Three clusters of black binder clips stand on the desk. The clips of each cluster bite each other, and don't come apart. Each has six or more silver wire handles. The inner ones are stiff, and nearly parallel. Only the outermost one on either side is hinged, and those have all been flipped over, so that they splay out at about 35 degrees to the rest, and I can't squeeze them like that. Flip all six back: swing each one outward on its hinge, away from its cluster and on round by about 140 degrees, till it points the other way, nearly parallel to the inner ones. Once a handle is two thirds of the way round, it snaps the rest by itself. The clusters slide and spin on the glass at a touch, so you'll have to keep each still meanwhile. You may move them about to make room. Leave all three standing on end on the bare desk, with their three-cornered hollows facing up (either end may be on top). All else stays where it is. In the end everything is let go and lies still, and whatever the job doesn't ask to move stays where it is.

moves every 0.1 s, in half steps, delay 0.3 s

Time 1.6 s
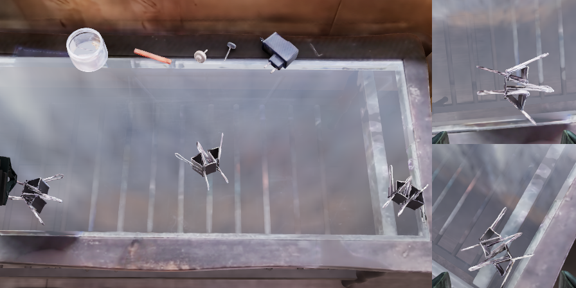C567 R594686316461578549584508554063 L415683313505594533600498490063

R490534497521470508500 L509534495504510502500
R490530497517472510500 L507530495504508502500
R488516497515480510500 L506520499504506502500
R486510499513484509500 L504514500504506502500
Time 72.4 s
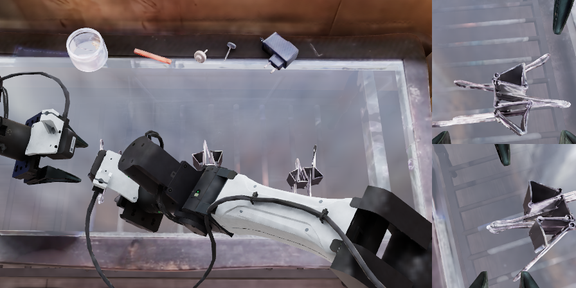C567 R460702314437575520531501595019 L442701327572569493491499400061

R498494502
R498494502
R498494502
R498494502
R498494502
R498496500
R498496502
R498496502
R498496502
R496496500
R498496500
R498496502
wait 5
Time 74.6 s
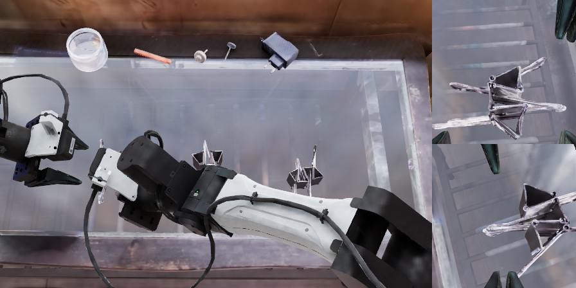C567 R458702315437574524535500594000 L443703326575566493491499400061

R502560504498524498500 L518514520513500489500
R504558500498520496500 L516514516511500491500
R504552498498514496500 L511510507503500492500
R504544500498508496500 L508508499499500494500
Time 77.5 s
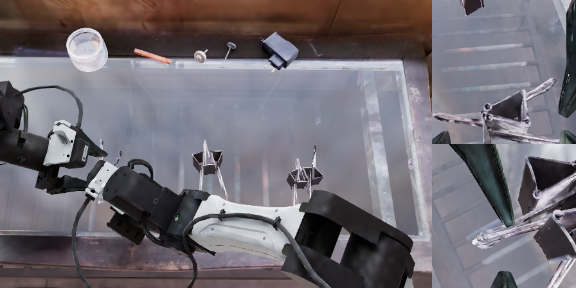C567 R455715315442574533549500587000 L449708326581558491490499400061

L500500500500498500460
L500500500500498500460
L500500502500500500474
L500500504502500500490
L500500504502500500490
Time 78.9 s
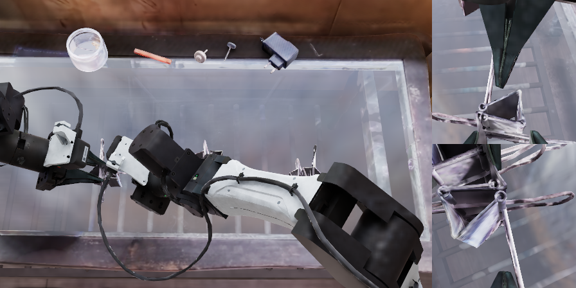C567 R463716330441578523535499594000 L449708325582557491490499400028

R477474506499452510500
R486442497499466510500
R491434487499478510500
R497416486501486510500 L500500502502500500514
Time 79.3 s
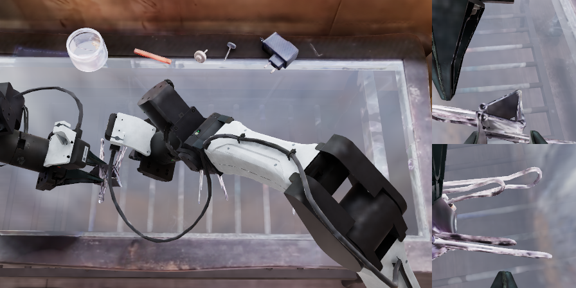C567 R461716337435576510514499599000 L449708325582557491490499400028

R510396485501492512500 L500498502
R517370490503496514500 L500500502500500500496
R513382489505496515500 L500500502500500500489
R536410484501498508540 L500496502502500500528
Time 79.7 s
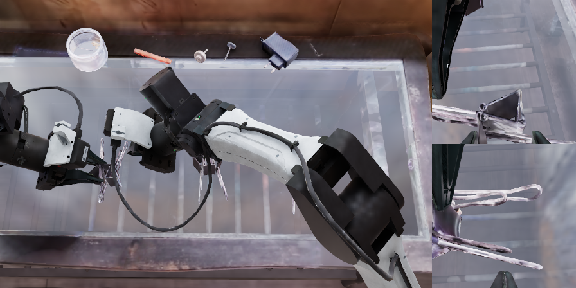C567 R461712338433574504506500600000 L449708325581557492490499400040

R561442476496500502540 L500494500502500500534
R581458472492502495540 L500492500504500500518
R562456480494500497540 L500492500
R560446482498500500540 L500480504508500501500
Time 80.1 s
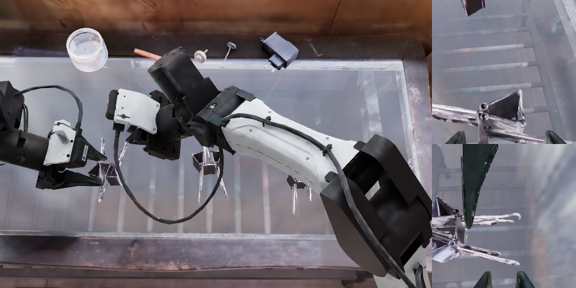C567 R465698338430571508508497600039 L449708326581557492490500400061

R565448476498500500532 L499468506514500501500
R579452470496502498516 L499456508518500502500
R561456478496500500506 L499458508518500502500
R561456478496500502500 L499454508518500502500
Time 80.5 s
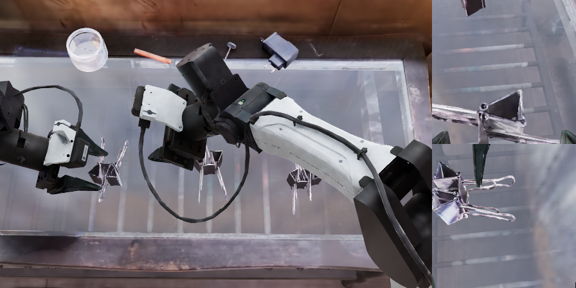C567 R477695338433573510512498599092 L449708326581558492490500400062

R565462474496500500500 L499450506520500502500
R582464468494500497500 L499442508524500502500
R561462474 L499450506520500502500
R561460474496498500500 L494454503510492505500
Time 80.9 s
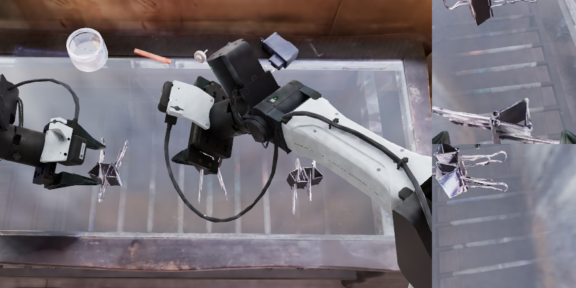C567 R488691337434574512516498599097 L449703328581559497490508401062

R565468470494498499500 L490458501499486508500
R582470464492500497500 L488452499495480512500
R563472470 L488462497495484512500
R560470468496498500500 L486464499493482513536
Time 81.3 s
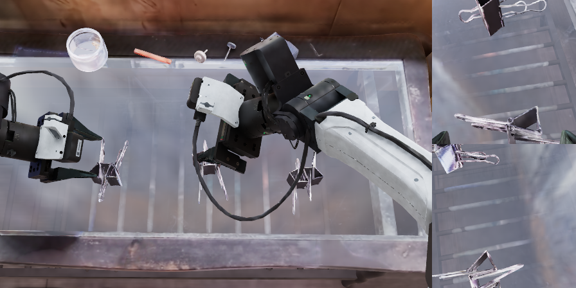C567 R499687337436576514520498598097 L449696329580560503492515401062

R564472466494498499500 L482466498491480513536
R578474462492500499500 L480460498490478515519
R560474468494498499500 L482466498495482514500
R560474466494498499500 L480466500493480513500
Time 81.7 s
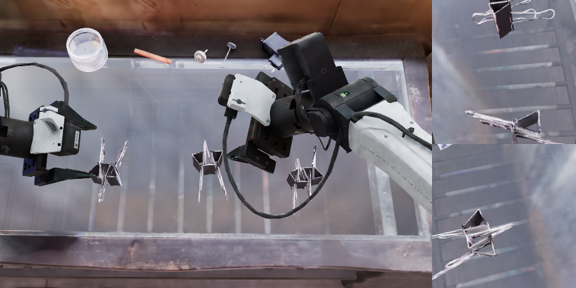C567 R511685336439577516524498597097 L448691329577563507500511401097

R562478464494496499500 L478466500490478515500
R576478462492498499500 L476460502490476517500
R560478466494498501500 L478466500495482514500
R556478461494496501500 L478466500495480514500
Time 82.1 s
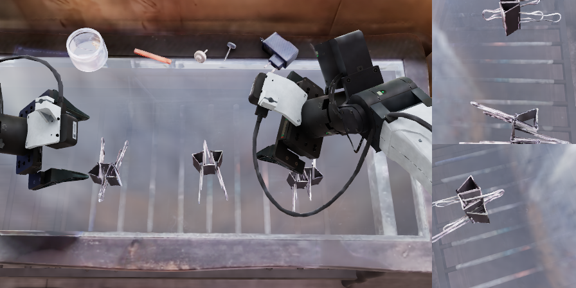C567 R522683336441579518528498596097 L446686329574567511508507401098

R558480460492496501500 L476468498492478515500
R571478457492498501500 L472460499492476517500
R554480463492498501500 L476464500497480514500
R550478461494496501500 L476466500497480514500
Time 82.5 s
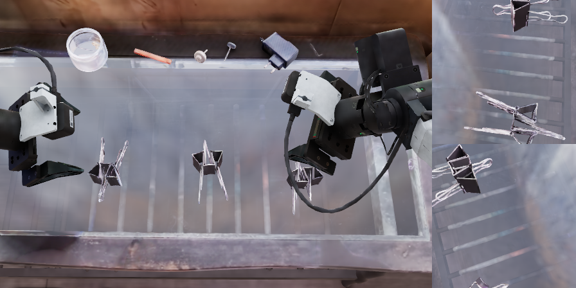C567 R534681335444580520532498595097 L444682329569571514517503401098

R552478461494496501500 L474468497494478516500
R560474462494498501500 L472464501494476516500
R552470467 L474464501496480516500
R535468469498494504500 L476470500497482514500
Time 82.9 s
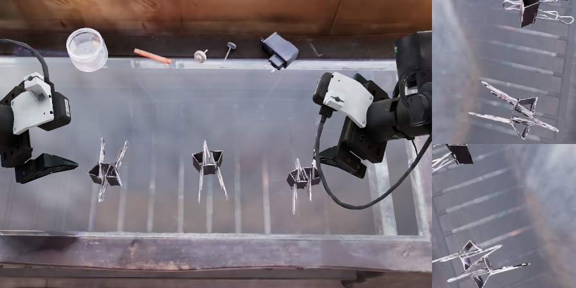C567 R546681334447582520535500593097 L442677330564575517525500403098

R525466472499492506500 L478476498497484512500
R521468474499494506500 L480478498499486512500
R517470476497496506500 L482478498501486510500
R508470477497494506500 L482478500503488510500
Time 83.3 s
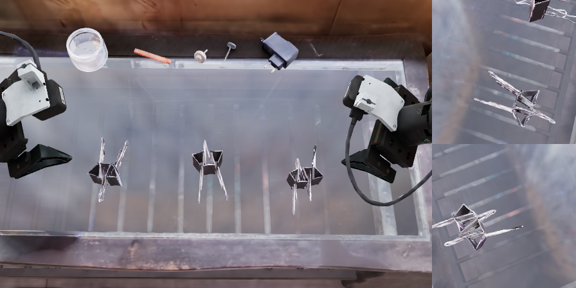C567 R557680332449584521538500592097 L440673330559578519533498406098

R506470481499496506500 L484478498505490511500
R504474480499496508500 L484478500505492511500
R504476480497496508500 L486478501505492509500
R502474482497496508500 L486478501505492509500
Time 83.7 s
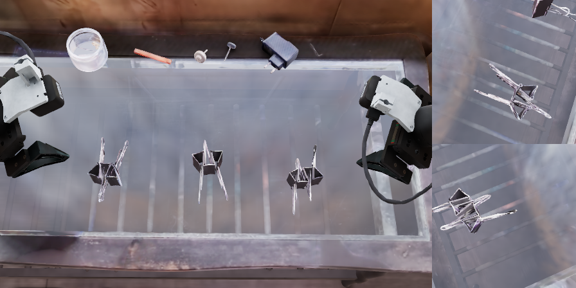C567 R561679332450584522539499592097 L439672330557580519537496407098

R500474482497496508500 L488482501505494509500
R494478483497496508500 L488484501507496509500
R488480483497496508500 L490484501507496507500
R485480484497496508500 L490486501507498507500
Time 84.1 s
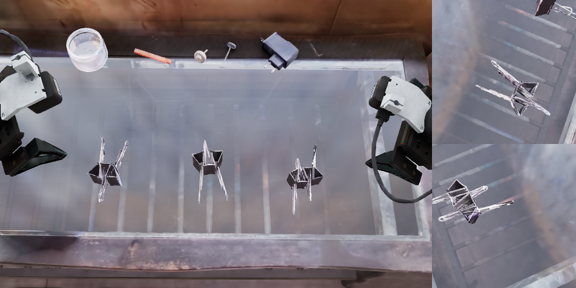C567 R564678331451584522540499592097 L438671330555581520540495408098

R485480484497496508500 L492486501507498507500
R485480484497496508500 L492486503509498507500
R485480484497496508500 L492488501508498505500
R485482486497496508500 L494490503506498503500
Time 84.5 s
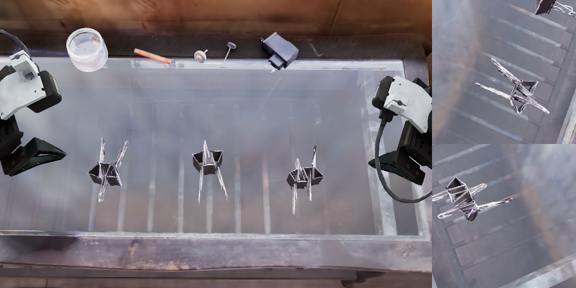C567 R565678331451584522540499592097 L438670330554582520541495409098

R489486491499496506500 L496496504
R493492493 L498500504
R496494496 L498502504
R498496500
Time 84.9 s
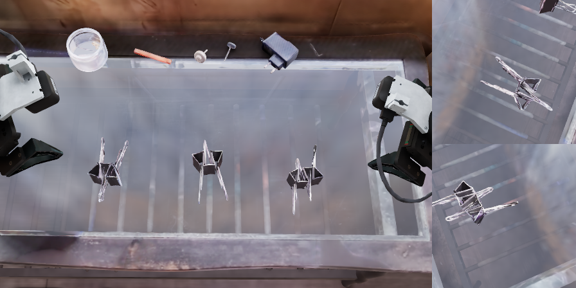C567 R564677330448583520538501592097 L437668330552582522541499409098

hold
hold
hold
hold
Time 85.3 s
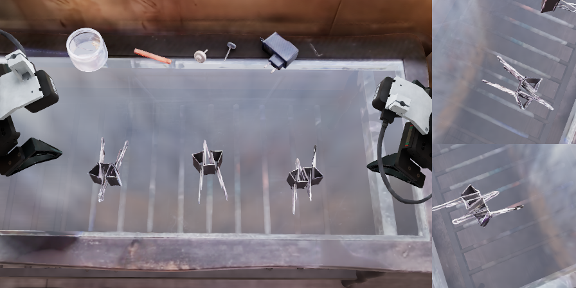C567 R563676329447583520538502593097 L437669330552582523542499409098

hold
hold
hold
hold
